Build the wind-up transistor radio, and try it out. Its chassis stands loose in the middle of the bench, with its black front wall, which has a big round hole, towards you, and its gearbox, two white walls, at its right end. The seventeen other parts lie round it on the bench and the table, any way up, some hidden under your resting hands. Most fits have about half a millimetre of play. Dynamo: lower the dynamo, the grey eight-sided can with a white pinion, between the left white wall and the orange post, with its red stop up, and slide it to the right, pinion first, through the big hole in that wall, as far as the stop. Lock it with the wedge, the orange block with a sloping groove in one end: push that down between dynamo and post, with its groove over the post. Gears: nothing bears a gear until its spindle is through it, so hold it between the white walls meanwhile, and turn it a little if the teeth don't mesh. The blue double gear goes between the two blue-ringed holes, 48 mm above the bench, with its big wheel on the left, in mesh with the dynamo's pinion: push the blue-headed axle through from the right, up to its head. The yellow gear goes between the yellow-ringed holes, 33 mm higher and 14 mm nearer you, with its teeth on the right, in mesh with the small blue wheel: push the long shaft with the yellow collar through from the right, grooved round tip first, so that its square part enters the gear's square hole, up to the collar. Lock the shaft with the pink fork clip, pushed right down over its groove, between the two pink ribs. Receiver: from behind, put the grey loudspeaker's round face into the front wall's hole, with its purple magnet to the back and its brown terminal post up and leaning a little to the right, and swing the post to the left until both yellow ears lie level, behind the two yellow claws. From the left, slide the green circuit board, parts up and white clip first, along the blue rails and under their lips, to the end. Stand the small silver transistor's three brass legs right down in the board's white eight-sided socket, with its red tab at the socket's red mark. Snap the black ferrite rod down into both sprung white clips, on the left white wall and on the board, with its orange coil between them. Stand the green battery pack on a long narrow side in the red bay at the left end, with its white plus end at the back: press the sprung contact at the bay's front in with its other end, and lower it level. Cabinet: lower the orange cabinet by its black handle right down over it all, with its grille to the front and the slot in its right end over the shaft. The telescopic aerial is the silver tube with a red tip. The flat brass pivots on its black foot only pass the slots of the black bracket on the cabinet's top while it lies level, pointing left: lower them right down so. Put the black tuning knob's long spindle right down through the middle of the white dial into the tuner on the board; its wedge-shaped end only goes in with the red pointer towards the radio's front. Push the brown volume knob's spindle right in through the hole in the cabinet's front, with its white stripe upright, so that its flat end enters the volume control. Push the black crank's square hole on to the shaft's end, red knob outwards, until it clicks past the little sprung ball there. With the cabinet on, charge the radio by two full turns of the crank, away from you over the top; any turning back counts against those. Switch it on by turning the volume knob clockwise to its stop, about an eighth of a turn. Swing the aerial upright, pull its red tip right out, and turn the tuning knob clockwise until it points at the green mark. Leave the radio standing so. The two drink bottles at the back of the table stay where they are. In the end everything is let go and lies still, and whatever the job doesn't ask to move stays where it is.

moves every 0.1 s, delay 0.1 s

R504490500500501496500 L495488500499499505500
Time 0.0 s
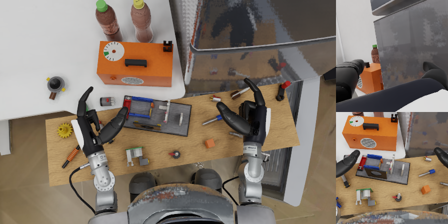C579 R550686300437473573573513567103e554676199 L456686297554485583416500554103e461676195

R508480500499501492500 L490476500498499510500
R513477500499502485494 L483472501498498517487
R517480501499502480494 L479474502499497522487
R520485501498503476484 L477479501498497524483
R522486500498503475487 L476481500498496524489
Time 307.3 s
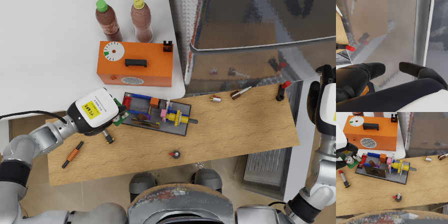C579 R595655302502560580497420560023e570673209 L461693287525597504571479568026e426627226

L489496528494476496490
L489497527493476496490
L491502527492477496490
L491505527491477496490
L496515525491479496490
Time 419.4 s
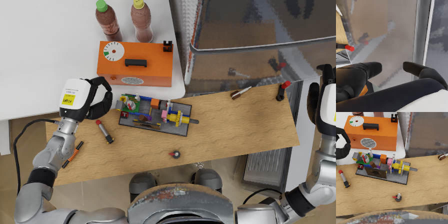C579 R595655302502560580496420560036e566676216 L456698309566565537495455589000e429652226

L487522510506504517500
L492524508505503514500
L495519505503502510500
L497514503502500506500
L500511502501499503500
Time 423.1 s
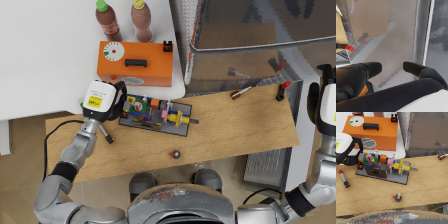C579 R595655302502560580496420560036e566676216 L466712310554575539508450586000e433660228

L512500496
L511500497
L508500497
L506500497
L504501497
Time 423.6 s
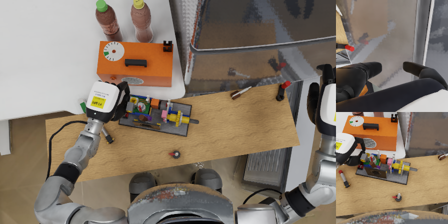C579 R595655302502560580496420560036e566676216 L468712309554575539507450586000e433661227

L504501498
L503501498
L503501498
L502500498
L502500499
L502500499
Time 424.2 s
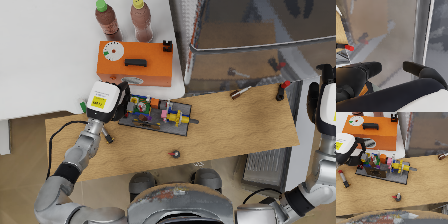C579 R595655302502560580496420560036e566676216 L469712309554575539508450586000e433661227

hold
L503499499
L504499499
L504500499500501500500
L505500498
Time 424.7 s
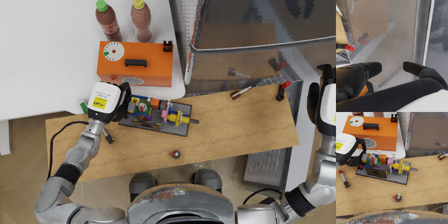C579 R595655302502560580496420560036e566676216 L469712309554575539508450586000e433661227

L505500498
L505499498
L505500498
L504500498
L505500498
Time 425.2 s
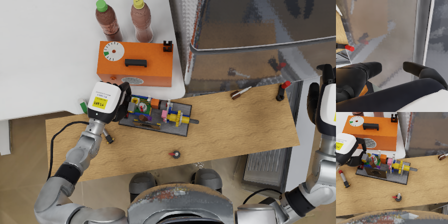C579 R595655302502560580496420560036e566676216 L469712309553575539508450586000e433661227

L505500498
L504500498
L504500498
L504500498
L504500499
L499497500
L495495500
L486492501500498497500
L478490503500494497500
L465487503501486495514
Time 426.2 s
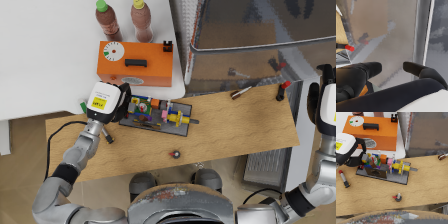C579 R595655302502560580496420560036e566676216 L469711307556574536509450586000e432659226

L452486504501479495509
L458487507502482496506
L457488506501481497512
L453491502500479497513
L456493501500481499508
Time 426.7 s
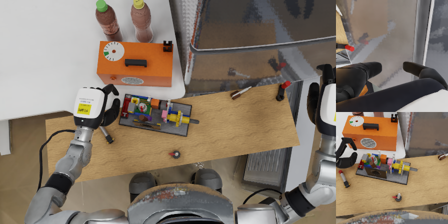C579 R595655302502560580496420560036e566676216 L457708305553570547486452587011e430657220

L456493499500481500515
L453495494498480500515
L456496494498482500510
L456496492497481501512
L454499487496480501511
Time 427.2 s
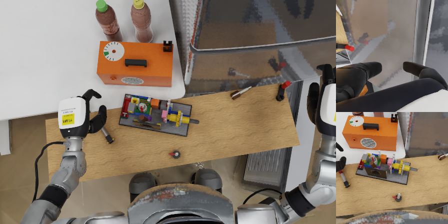C579 R595655302502560580496420560036e566676216 L445707301546569556465456583027e428653214

L457500487496482502507
L460501485495483503500
L459503480493483503500
L462504480493484504500
L464505477492484504500
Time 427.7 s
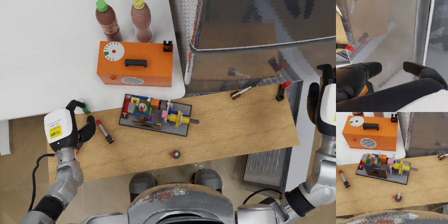C579 R595655302502560580496420560036e566676216 L433709291535574558446466577030e427648209

L465507472490484505500
L467507473490486505500
L471507471489487505500
L473509467487487505500
L475509468488489506500
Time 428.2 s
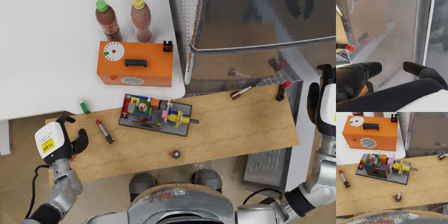C579 R595655302502560580496420560036e566676216 L425712279525582551433477571030e426642206

L478509469488491506500
L480509469488492506500
L481508472489493506500
L484507475490494506500
L485507477491495506500
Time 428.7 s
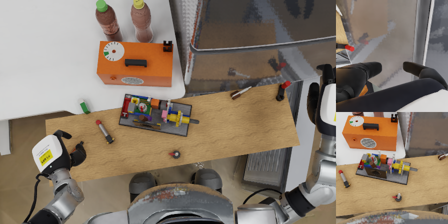C579 R595655302502560580496420560036e566676216 L423715269521588542427486566030e426638205

L485507478491496506500
L485506481492497505500
L485505483493498505500
L486504486495498505500
L487505487495498505500
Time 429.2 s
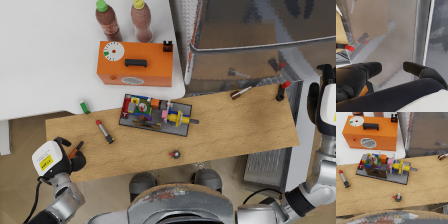C579 R595655302502560580496420560036e566676216 L423717264519591537425490565030e426637205

L487507487495498506500
L487509486494498505500
L487510485494498505500
L487507487495499505500
L486506488495499506500
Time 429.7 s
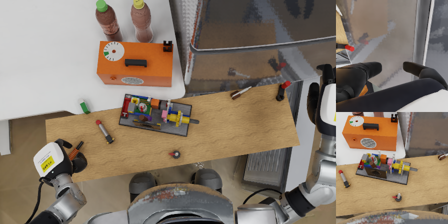C579 R595655302502560580496420560036e566676216 L423719262519591536424491564030e426638205

L485504490495500506500
L485503490496500506500
L486503491496500505500
L486502491497500506500
L489501494497500505500
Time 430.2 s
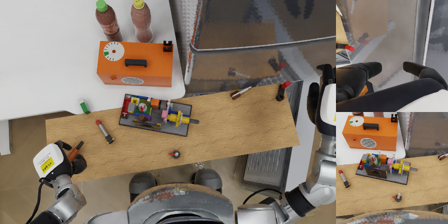C579 R595655302502560580496420560036e566676216 L422719261517593533424491564031e426638205

L493501495498500503500
L496501497
L498501499
hold
hold
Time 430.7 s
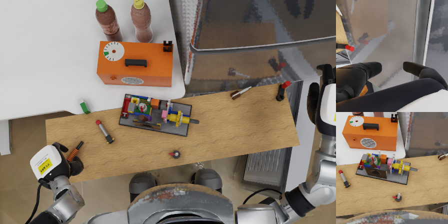C579 R595655302502560580496420560036e566676216 L420720260514594532424490564031e426638205

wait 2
L501503501
L501506501
L500508500
L499509498
L499506498
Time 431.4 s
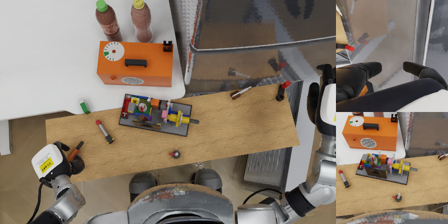C579 R595655302502560580496420560036e566676216 L420722260515593532424490564031e426640205

L499503498
hold
hold
L500502499499499500485
L499504498499499500485
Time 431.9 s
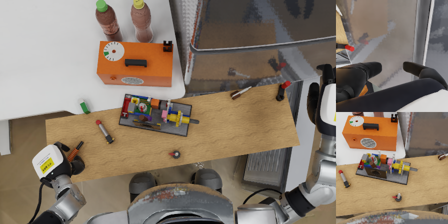C579 R595655302502560580496420560036e566676216 L420722260515594532424490564030e426641204

L500505498499499500492
L500504498
L500502499499500500483
L500501499500500500483
L500501499500500500490
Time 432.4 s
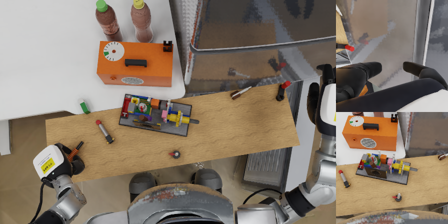C579 R595655302502560580496420560036e566676216 L420723260515594531424491564016e427642204

L500501499500500500490
L500501499499500500490
hold
hold
hold
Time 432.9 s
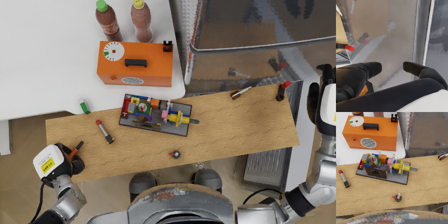C579 R595655302502560580496420560036e566676216 L420723260514594531424490564016e427641204

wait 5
L501498499
L501496499
L500493500
L499490502
L499486504
L499483505
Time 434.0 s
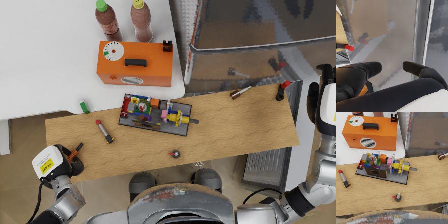C579 R595655302502560580496420560036e566676216 L420722258515595529424493564016e426638205

L501477509503500500490
L503473512504501499490
L514475524506504495490
L523479534507506492490
L528483538507507490490
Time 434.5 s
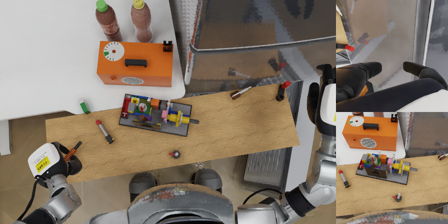C579 R595655302502560580496420560037e566676216 L423714263520593530426494567016e425630209

L519489524504505493490
L519491523504506494490
L523490527505508494490
L529489532505510493490
L519494520503507496490
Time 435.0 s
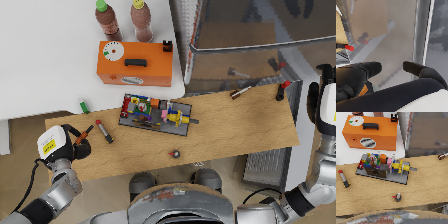C579 R595655302502560580496420560037e566676216 L434710275534588532433499575016e425631211

L519493518502508496490
L523490522503510496490
L529486530505512495490
L519490521504508497490
L518490518503508498490
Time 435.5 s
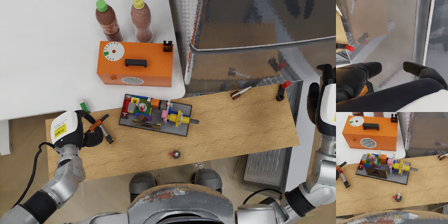C579 R595655302502560580496420560037e566676216 L445707284546584529444503583016e425635214

L522485521503510499490
L526482526505511498490
L526481523504512499490
L529480522504513498490
L521481519504510500490
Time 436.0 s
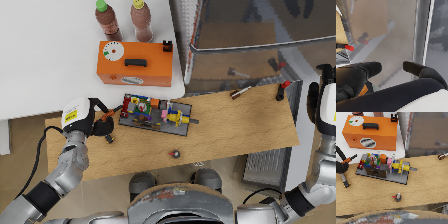C579 R595655302502560580496420560037e566676216 L456702291554581521459504591016e425638219

L524479519505511500490
L530474522505514501490
L540465524506518502490
L543462522506520503490
L541460518506520506490
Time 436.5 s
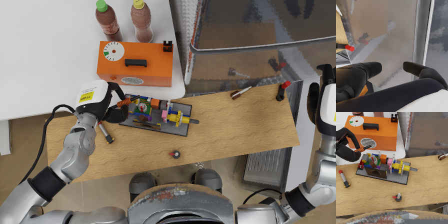C579 R595655302502560580496420560037e566676216 L471692299558581511480501598016e426640227

L541458515506521507490
L535459512507520510490
L533460509508519511490
L529471506509517514490
L526482504509515515490
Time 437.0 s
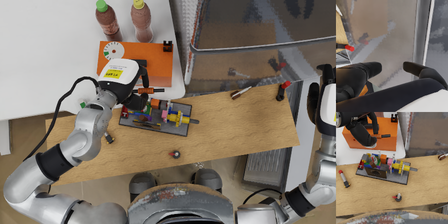C579 R595655302502560580496420560037e566676216 L488677302548588497513496599016e430638240

L518505504509511513490
L513520504508508509490
L509523505508505506490
L507520509509503503490
L505518511508502501490
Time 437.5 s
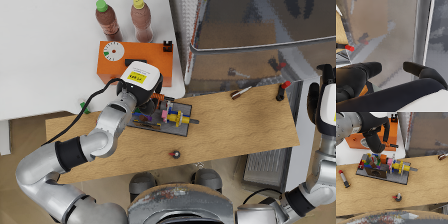C579 R595655302502560580496420560037e566676216 L493689299534594494526497597016e433640246

L504515512508501500490
L504508513507501499490
L505502512507501499490
L505499512507501498490
L506497511507501498490
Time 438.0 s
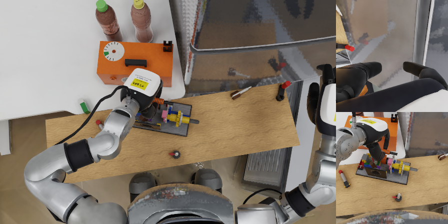C579 R595655302502560580496420560037e566676216 L493699300533594495525496597016e434645246

L506496511507501498490
L507494512507502498490
L506494511507502499490
L506494511506501499490
L506494511506501498490
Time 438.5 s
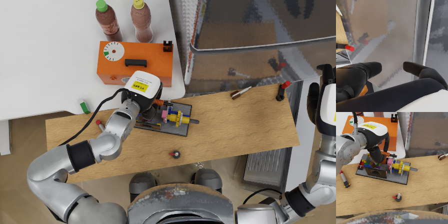C579 R595655302502560580496420560037e566676216 L493703299532594495525496597016e435647246

L506491512506501498490
L506489512506501498490
L505489511506500498490
L505489511506500498490
L505489511506501498490
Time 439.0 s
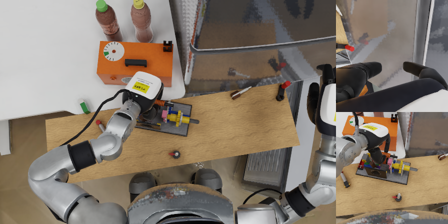C579 R595655302502560580496420560037e566676216 L493703300533594496526495596016e435648246

L505489511505500499490
L505489510505500499490
L504490510505500499490
L504489510506501498490
L504489510505500498490
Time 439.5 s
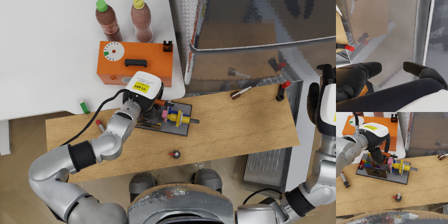C579 R595655302502560580496420560037e566676216 L493703300533594496526495596016e435648246

L504489510505500499490
L504489510505500499490
L504489510505500499490
L503488508505498498490
L502488505505496498490
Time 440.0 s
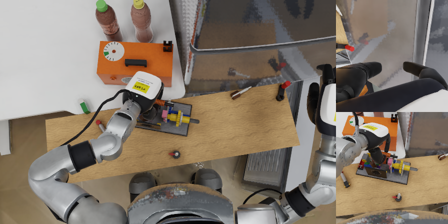C579 R595655302502560580496420560037e566676216 L493703300533594496526495596016e435648245

L501487503506494498490
L504486505506497498490
L506485507506499498490
L507485509506501498490
L507486509506501498490
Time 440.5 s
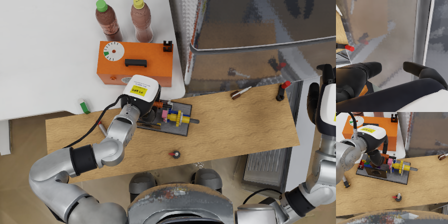C579 R595655302502560580496420560037e566676216 L492704298533594498519495598016e435649245

L508486509506502498490
L507486509506502498490
L506488508505501498490
L505490507504501498490
L503493505503500499490
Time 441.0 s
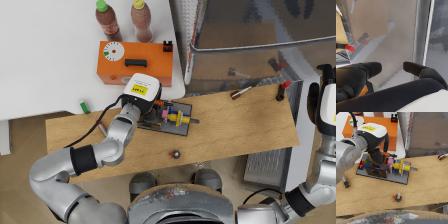C579 R595655302502560580496420560037e566676216 L493701300535594501520491598016e435649245

L501496503
hold
hold
hold
L501501502
L502503505
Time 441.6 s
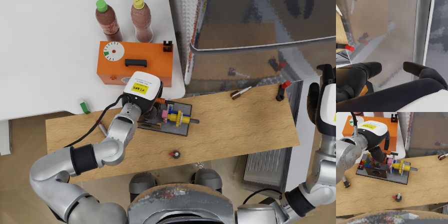C579 R595655302502560580496420560037e566676216 L493700300535594503520490597016e435649245

L502504507
L500504506
L500505502
L499506500
L499507499
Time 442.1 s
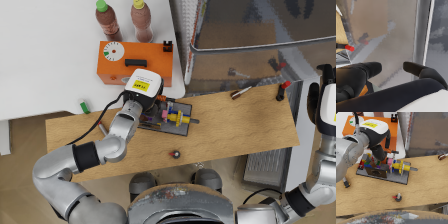C579 R595655302502560580496420560037e566676216 L494701303535594504520489597016e436650246

L499508499
L499507498
L499505498
L498505498
L498504498
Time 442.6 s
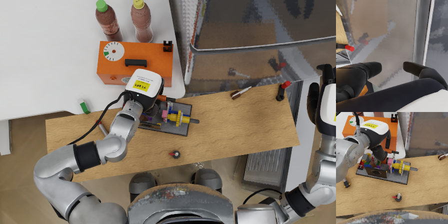C579 R595655302502560580496420560037e566676216 L494701303535594504520488597016e437650246

L498504498
L499503498
L499503499
L499502499
hold
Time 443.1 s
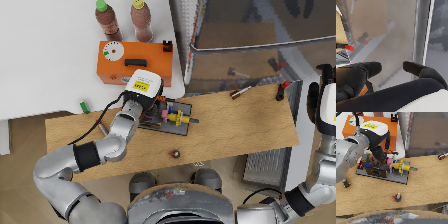C579 R595655302502560580496420560037e566676216 L494703302535594503520490597016e437650246

hold
L500502500
L500504500
L501505500
L501506500
L500505500
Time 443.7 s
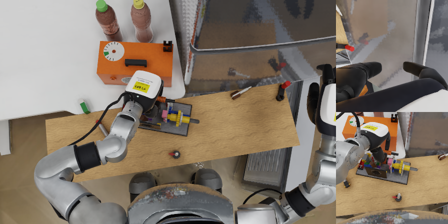C579 R595655302502560580496420560037e566676216 L494704303535594503520489597016e437651246

L499504500
L499502500
L499502500
L499502500
hold
hold
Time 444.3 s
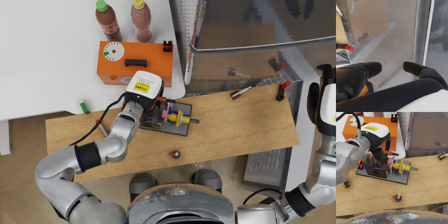C579 R595655302502560580496420560037e566676216 L494704303535594503520489597016e437651246

hold
L500502499
L500504499
L500505499
L500505499
L500503500
hold
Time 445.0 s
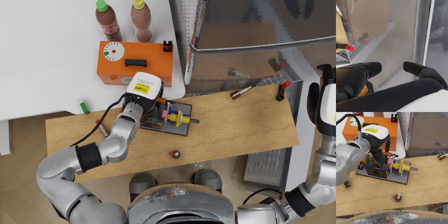C579 R595655302502560580496420560037e566676216 L494706302535594503520490597016e437652246

hold
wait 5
L500500500500500500521
L500500500500500500521
L500500500500500500515
hold
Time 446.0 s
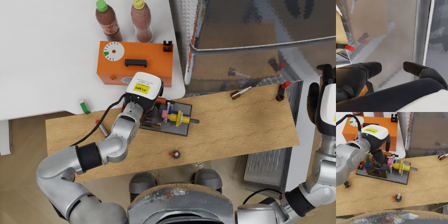C579 R595655302502560580496420560037e566676216 L494707302534594503520490598023e437652246

hold
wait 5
L500491499
L500483499
L499474499
L498469499
